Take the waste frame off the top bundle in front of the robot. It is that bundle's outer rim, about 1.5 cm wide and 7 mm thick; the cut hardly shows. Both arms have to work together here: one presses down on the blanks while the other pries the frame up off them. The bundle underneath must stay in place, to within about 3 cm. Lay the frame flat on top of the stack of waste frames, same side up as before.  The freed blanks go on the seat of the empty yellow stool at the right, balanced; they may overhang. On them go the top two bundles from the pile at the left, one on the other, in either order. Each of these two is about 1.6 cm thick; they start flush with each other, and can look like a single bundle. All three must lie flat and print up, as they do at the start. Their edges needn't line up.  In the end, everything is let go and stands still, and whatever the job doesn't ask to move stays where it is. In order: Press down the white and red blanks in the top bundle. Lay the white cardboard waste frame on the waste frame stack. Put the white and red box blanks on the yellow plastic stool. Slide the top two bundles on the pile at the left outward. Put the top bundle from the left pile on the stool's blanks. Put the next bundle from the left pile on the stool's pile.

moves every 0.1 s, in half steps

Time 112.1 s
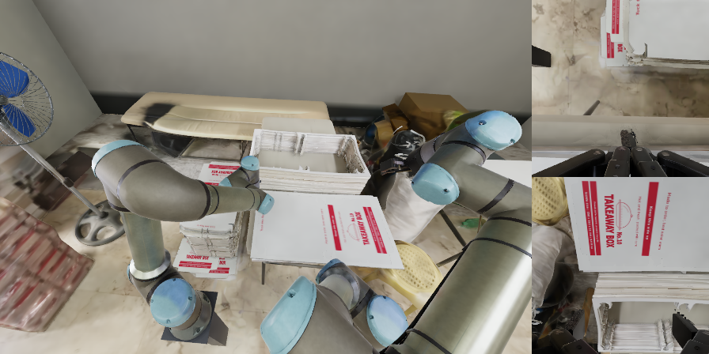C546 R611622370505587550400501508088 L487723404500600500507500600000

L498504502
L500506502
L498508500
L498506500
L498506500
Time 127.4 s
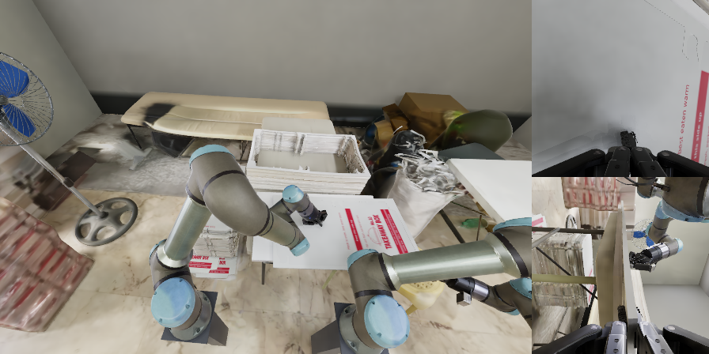C546 R671726333412500548500400500008 L574724381557582505581442508000

R500498500500500500493
R500498500500500500493
R500500500500500500493
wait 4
R500496500
R500494500503500504493
R500486500
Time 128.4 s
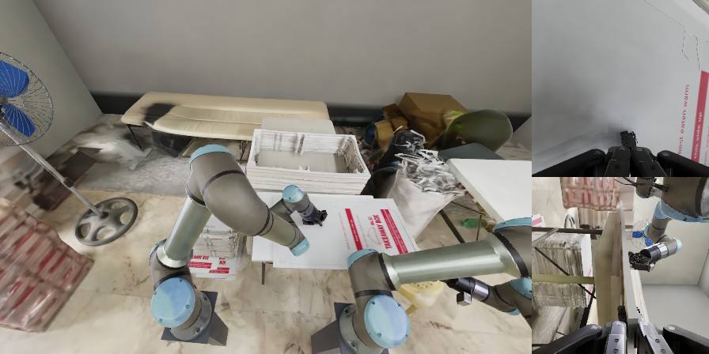C546 R671725333412499548501400499008 L574724381557582505581442508000

R500482500503500506493
R500476500503500506493
R500470500503500506492
R500460500503500506492
R500454500
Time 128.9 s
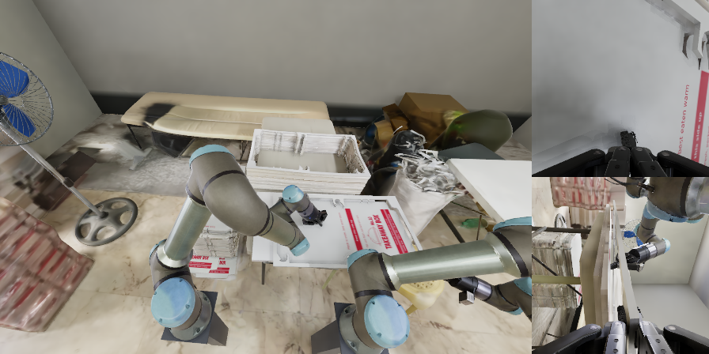C546 R671718333413494548505400497009 L574724381557582505581442508000

R500466500
R500486500
hold
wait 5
R479472498510502500492 L476460502502486500500
R458446495520504500492 L450416505502470500500
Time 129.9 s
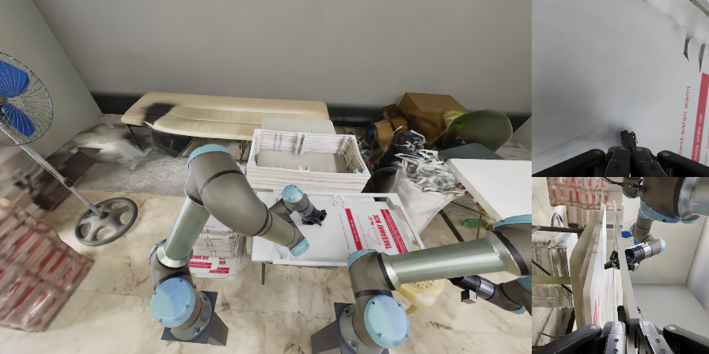C546 R669713333413492548506400494009 L572721381557582508581443511000

R446424506524506500492 L434378506504460497500
R452426517520506500492 L436376508503460495500
R460426534514504499492 L436378506503462495500
R461426542512504500492 L436378506503460495500
R465426555508502499492 L434378506503460495500
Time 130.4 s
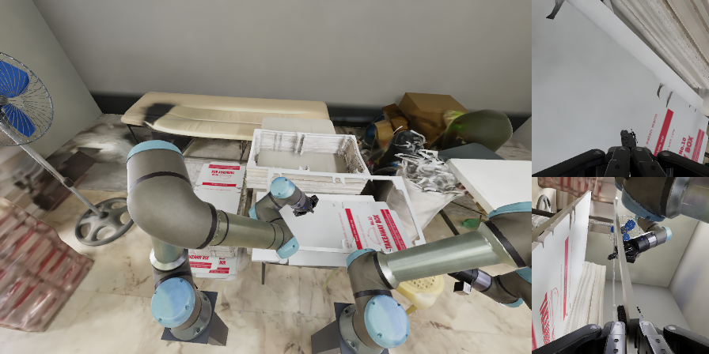C546 R659696339415486550505402480009 L556694383553580528572440534000

R469426561506502501492 L434378506503460495500
R474426570 L434378506503462495500
R475428574 L436378506503462495500
R476428578496498499492 L434378506503460495500
R478428577494498499492 L434376506503460495500
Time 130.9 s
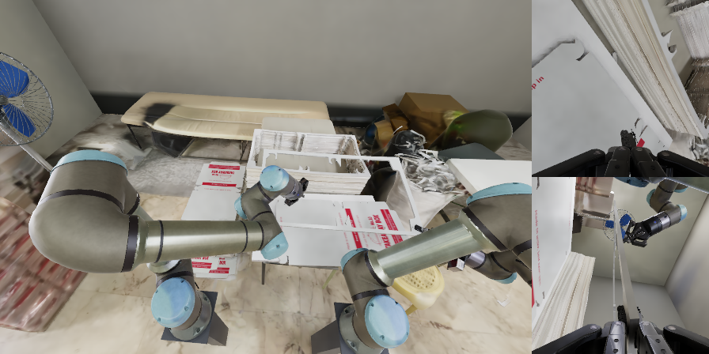C546 R653680355415485550505402479008 L541667384544578545557437553000

R478426577490496500492 L434376506503460495500
R478426577488496502492 L436376508503460495500
R475426574486492501492 L436376506503460495500
R474428568484492501492 L434376506503460495500
R483454542490494500492 L458420504501476496500
